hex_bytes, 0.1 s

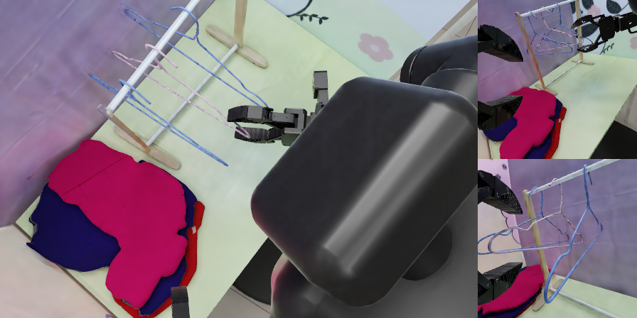R -15 703 214, -98 15 10, 14 99 -10, 87. L -108 656 -131, -20 59 79, -11 78 -61, 62. Camera 1012, 0 98 19, 100 0 0

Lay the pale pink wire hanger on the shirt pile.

7FE7FC8058008008002A180080080080080080068E
